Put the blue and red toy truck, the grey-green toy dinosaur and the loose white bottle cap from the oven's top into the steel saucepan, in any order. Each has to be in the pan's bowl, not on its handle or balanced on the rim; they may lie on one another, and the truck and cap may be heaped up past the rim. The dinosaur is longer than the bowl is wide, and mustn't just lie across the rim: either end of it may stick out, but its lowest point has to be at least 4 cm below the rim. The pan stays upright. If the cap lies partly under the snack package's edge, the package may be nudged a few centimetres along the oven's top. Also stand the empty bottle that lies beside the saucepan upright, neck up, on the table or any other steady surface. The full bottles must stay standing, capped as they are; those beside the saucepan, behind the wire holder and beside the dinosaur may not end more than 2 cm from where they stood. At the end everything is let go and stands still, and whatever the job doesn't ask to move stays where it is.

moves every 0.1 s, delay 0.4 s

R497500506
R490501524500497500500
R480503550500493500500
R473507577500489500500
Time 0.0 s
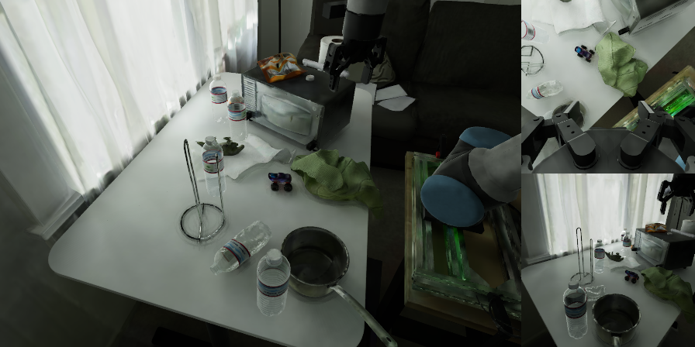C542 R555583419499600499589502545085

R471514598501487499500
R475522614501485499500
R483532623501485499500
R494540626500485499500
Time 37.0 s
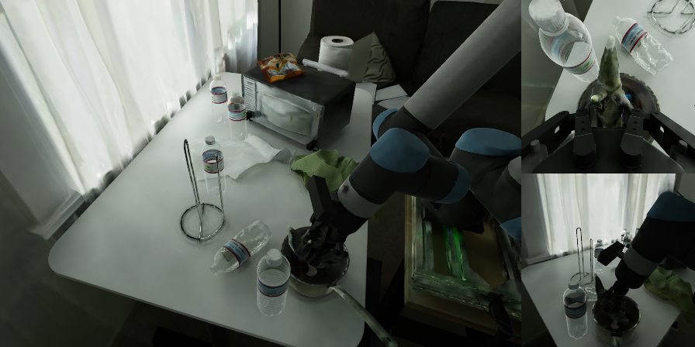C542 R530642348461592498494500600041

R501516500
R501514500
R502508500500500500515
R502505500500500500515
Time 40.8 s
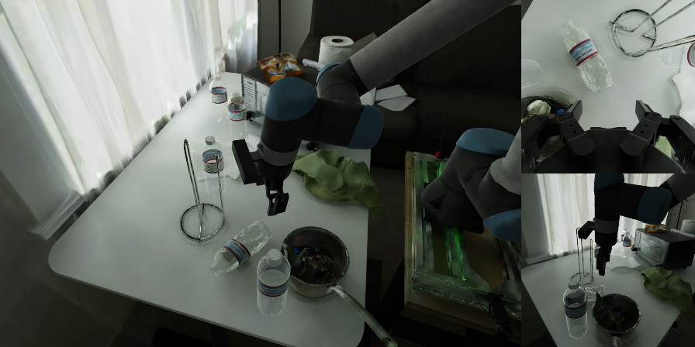C542 R507633378487598516470481593078

R479515487507491487500
R470521480510486482500
R466527473511483479500
R465531468513481477500
R468533465513480477500
R474531466512481479500
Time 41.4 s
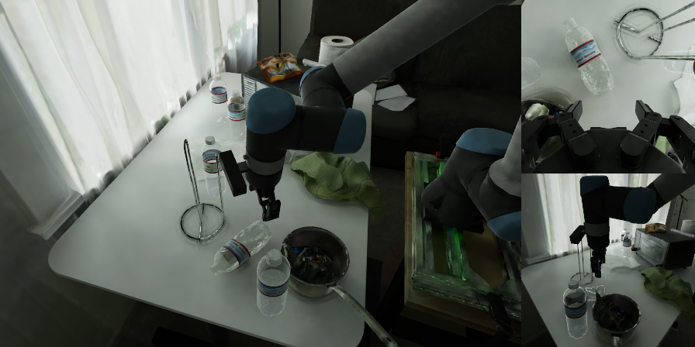C542 R502636375497598521461479590078

R481526471510485484500
R489517480507490490500
R495508491503495496500
R498502497
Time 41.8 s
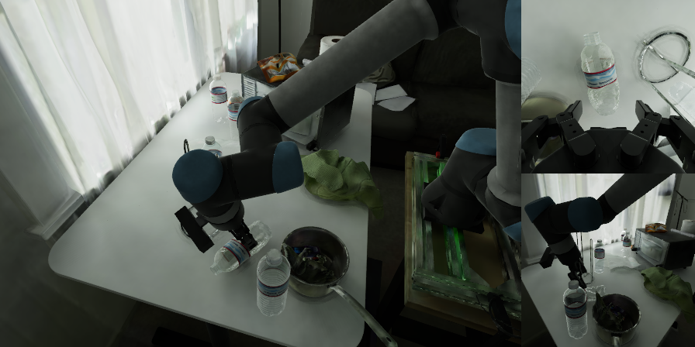C542 R490647364517591537436481575078

hold
hold
hold
hold
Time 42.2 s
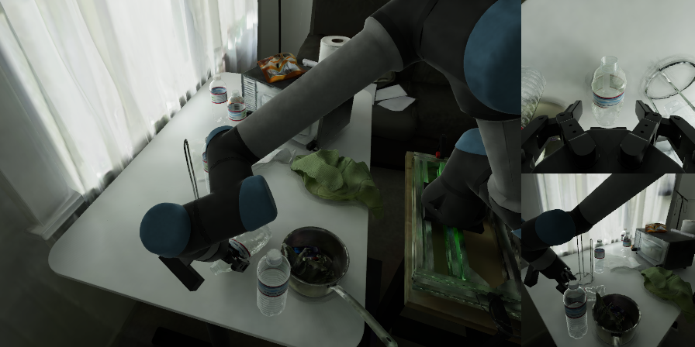C542 R486653357523586546426484565078

R501505503500501500500
R503510506
R503509506
R503510506
R503511507500501499500
R503510506
R503510506
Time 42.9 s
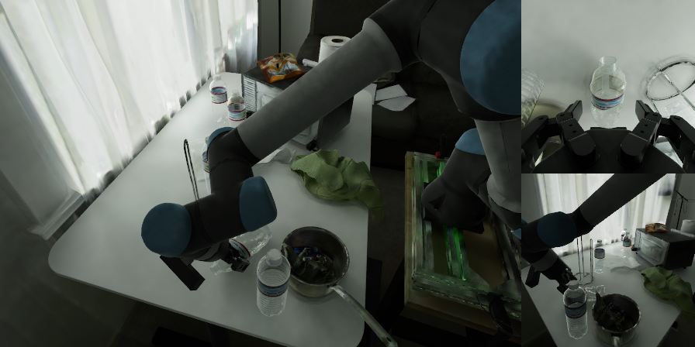C542 R486654358523586546426484566078

R504512506
R504511506
R503510506
R503510506
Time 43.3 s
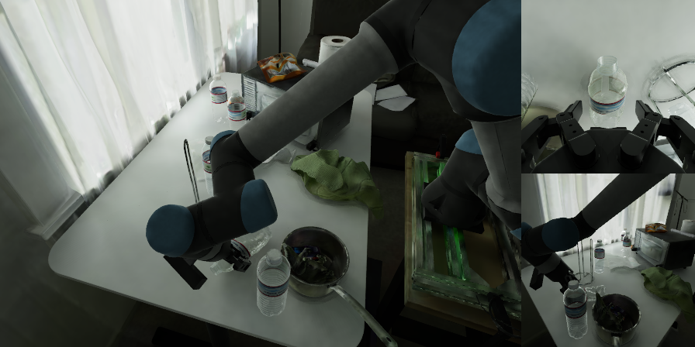C542 R487657360524586546427485566078

R504511507
R504510506
R503509506
R502508505
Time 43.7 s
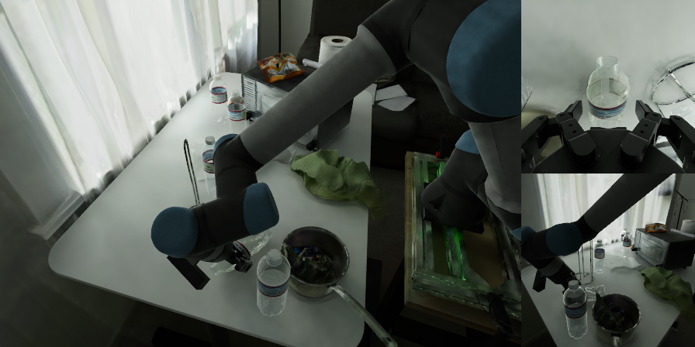C542 R488661362524586546427485566078

R502504503501500500460
R502502502501500500460
R502501501501500500460
R501501501500500500460
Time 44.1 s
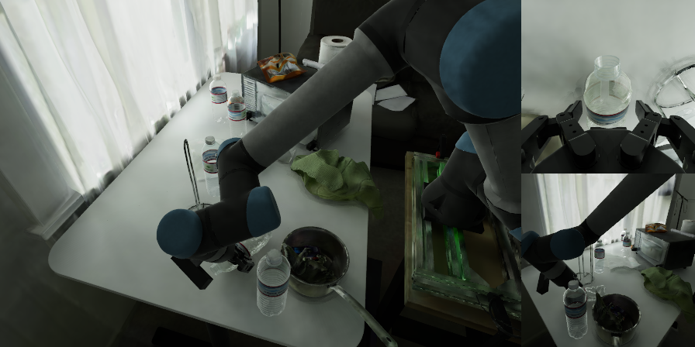C542 R489664363524586546427485566078

R501500501500500500460
R501500501500500500460
R501500501500500500460
hold
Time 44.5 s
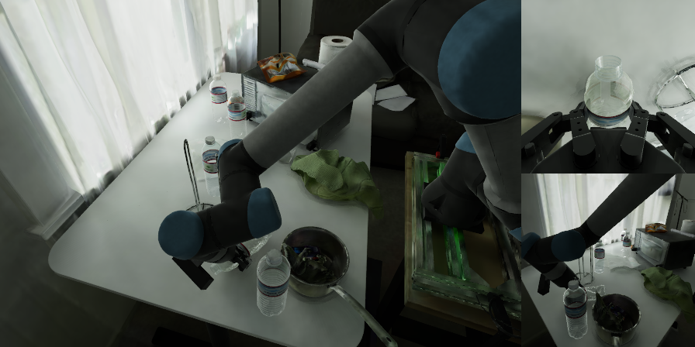C542 R489664364523585546427484566053

R501495500
R501490500
R501486501
R500485501
R499484500
R499483500
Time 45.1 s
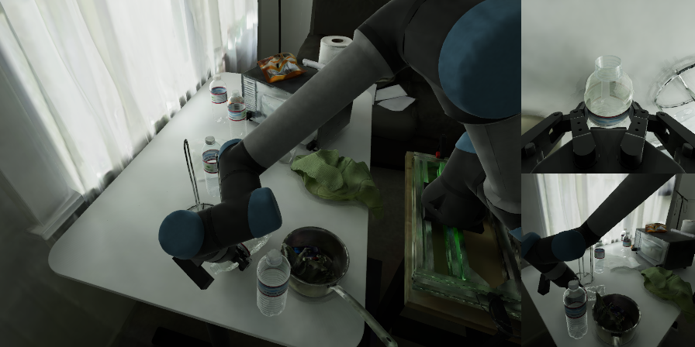C542 R489664364523585546427484566053

R498488500
R498493500
R498496500
R498497500
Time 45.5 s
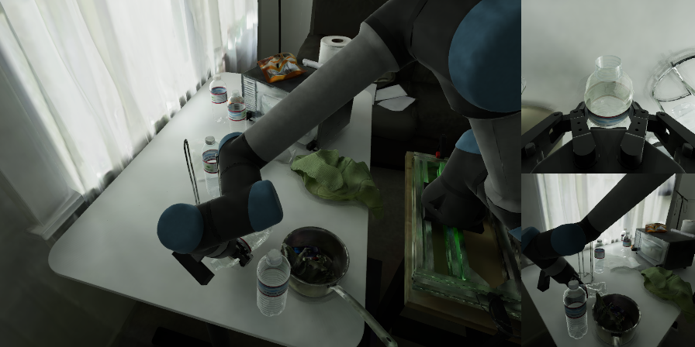C542 R490659364524585546426485566053

R498497500
R499498500
hold
hold
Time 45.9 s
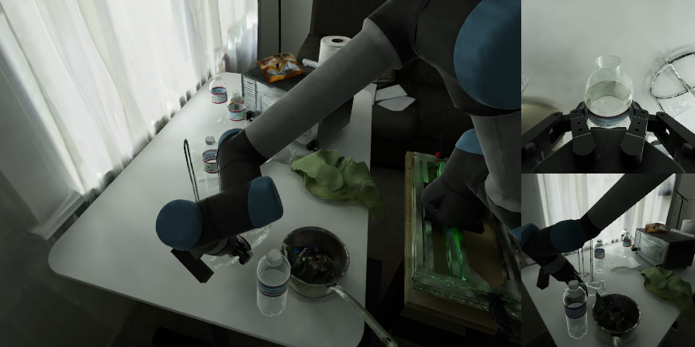C542 R490658364524585546426485566053

hold
hold
R502495501493498502490
R503490501486495505490
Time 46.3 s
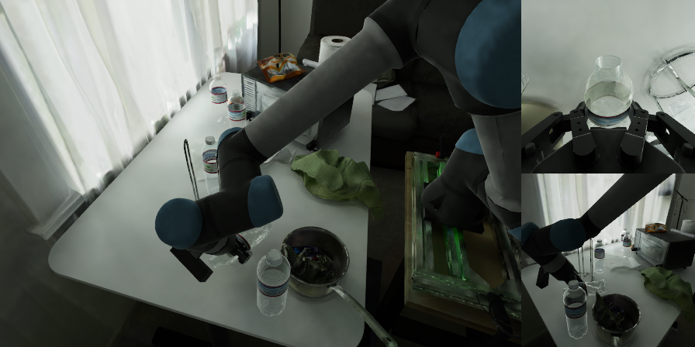C542 R489657364523586546427484566053

R505487502480493507490
R505488502481493508490
R506489502481493508490
R506489502481493508490
R506489502480492507490
R506490503481492507490
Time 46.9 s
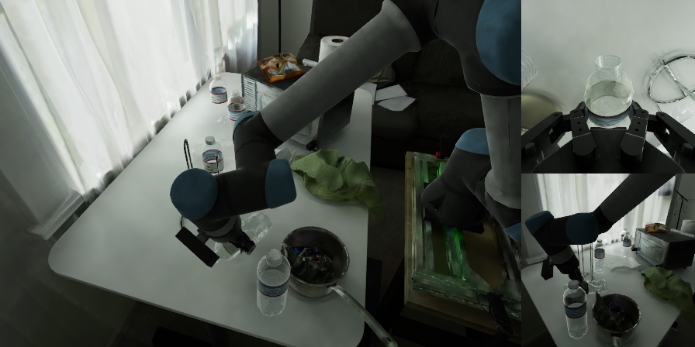C542 R490654364515593532424491564053

R507491503481492507490
R508492503481493507490
R508492503480493507490
R508492503480493508490
